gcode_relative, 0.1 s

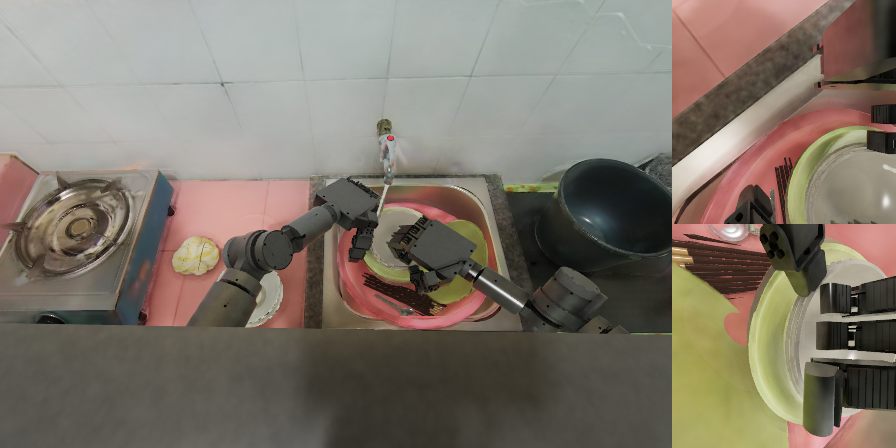R 353 -155 -18, 1 20 -98, -94 -33 -8, 5, tips -61 -82 121, -59 -92 115, -34 -106 113, -6 -90 64. L 404 -25 30, -40 5 -92, 91 -12 -40, 124, tips -62 50 146, -93 190 127, -72 216 121, -11 105 33. Base. Head 0 60. Camera 61 -2 700, 48 3 -87, 2 -100 -2

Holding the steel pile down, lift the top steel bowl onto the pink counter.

T1 G91 G1 X-0.3 Y0.3 Z-1.1 A-0.1 B-0.5 C0.0 S0.0
T1 M100 (middle) 2.2 9.1 -12.3
T2 G91 G1 X0.0 Y0.0 Z0.0 A0.0 B0.0 C0.0 S123.9
